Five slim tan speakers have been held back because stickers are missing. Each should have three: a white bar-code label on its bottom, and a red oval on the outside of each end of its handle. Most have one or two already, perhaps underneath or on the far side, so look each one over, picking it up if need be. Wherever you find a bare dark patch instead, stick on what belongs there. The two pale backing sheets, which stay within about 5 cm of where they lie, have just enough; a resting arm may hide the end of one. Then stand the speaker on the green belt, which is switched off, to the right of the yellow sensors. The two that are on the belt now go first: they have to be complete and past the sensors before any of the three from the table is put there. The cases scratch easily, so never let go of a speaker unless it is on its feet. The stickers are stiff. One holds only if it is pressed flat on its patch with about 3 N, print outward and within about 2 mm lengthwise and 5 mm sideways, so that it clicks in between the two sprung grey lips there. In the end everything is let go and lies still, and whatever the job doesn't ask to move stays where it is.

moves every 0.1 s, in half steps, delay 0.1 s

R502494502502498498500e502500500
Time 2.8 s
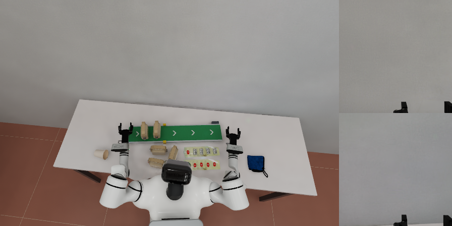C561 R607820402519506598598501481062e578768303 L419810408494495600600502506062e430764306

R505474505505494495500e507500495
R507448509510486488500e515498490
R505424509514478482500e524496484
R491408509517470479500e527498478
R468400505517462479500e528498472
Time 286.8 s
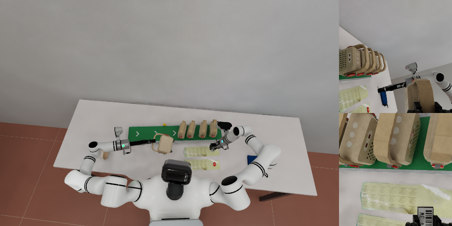C561 R567826367469595504595531506025e611725319 L475774360597515520519405476022e392742296

R482454486500504524490 L499500496491496491490
R469446482500504530504 L497500496488496490490
R474456488501504524500 L499502496489496494490
R473460482500504524490 L500502498491496491490
R461450481500504530490 L498502498488496490490
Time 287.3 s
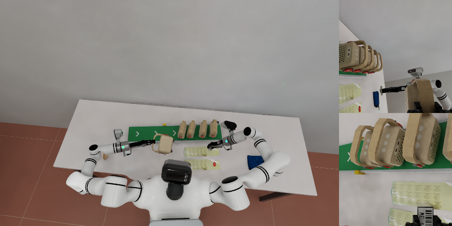C561 R560814364448585506585552504025e616724310 L475774360597509522513402484022e394744295

R469462484500502524504 L499504496491498491490
R467464481500502524500 L499500496491498491490
R453454483500504530490 L497500496489496492490
R461464481500502524490 L498500498491496493490
R459468480500502524504 L500502498493498493490
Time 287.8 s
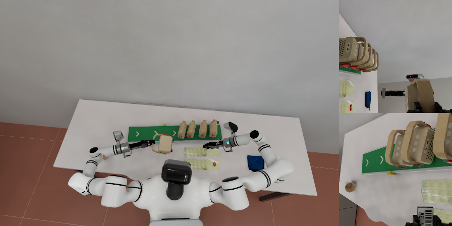C561 R551803360430570509571571503025e618728303 L475774359597504524506400493022e395746294

R446460480500502530500 L499500496491498491490
R454468478498500527490 L501500496493498493490
R454470478500500526490 L500500498495498495490
R446462480500502530504 L498502498495500497490
R452468479498502527500 L500502498495500497490
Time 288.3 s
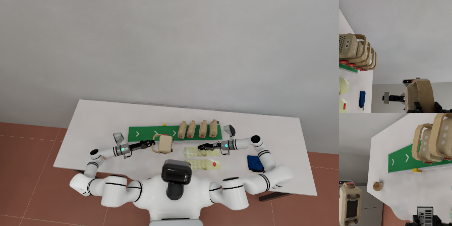C561 R539794356415552510553585502025e617734298 L475774359597500525501400498022e396747293

R453468481500502526490
R444460480501502532490
R452466479500500528504
R453466481500500526500
R449462481500502528490
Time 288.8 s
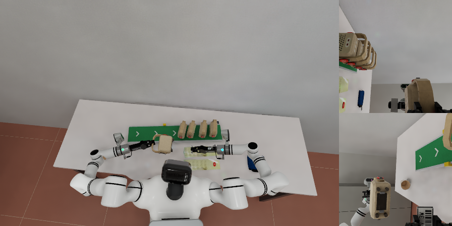C561 R528786351406531511532595501025e614742293 L475774359597500525500400499022e397748293

R453464481500500526490
R461470485499500522504
R468474489501500520500
R472480488501500518490
R476484489500500514490
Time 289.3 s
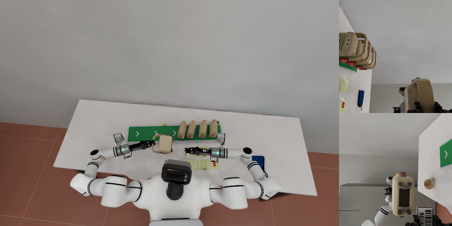C561 R517778347401511512511599502025e609750289 L475774358597499525500400499022e397748293

R481486493499500510504
R487488494499500508500
R487490494499500508490
R487490494499500508490
R487490494501500508504
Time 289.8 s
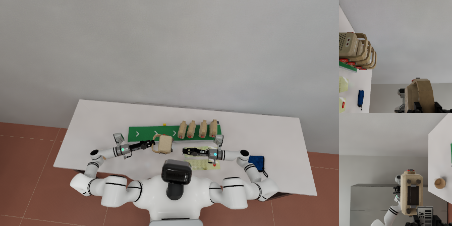C561 R514776345401504512505600501025e607753288 L475774358597499525500400499022e397748293

R487490494501500508500
R491494495499498506490
R496496499
R498498500500500500504
hold
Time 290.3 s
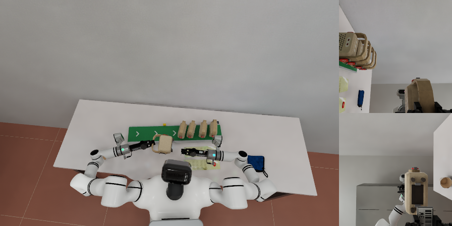C561 R512775345401500512500600501025e605754288 L475774358597499525500400499022e397748293

R500500498500500500490
hold
R500500500500500500504
hold
R500500500500500500490
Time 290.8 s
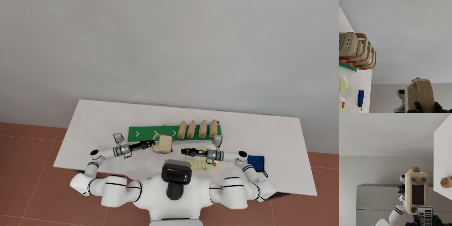C561 R512775345401500512500600501025e605754287 L475774358597499525500400499022e397748293

R497500505
R493498509500500500504
R492498511
R492500513502500500490
R492502513
